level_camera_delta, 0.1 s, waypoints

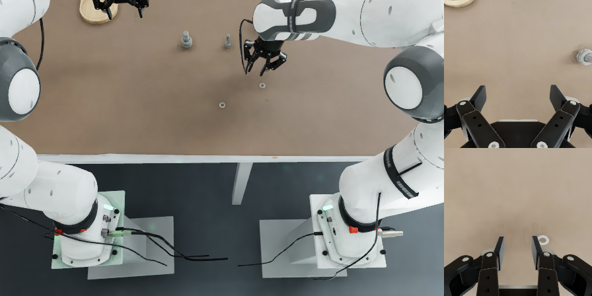R 125 939 649, -24 95 -17, 95 19 -26, 38. L -272 818 749, 0 100 0, 100 0 8, 87. Camera 985, 1 93 37, 100 -2 0

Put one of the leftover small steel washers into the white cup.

R516485483519475481500 L501501501500500500501
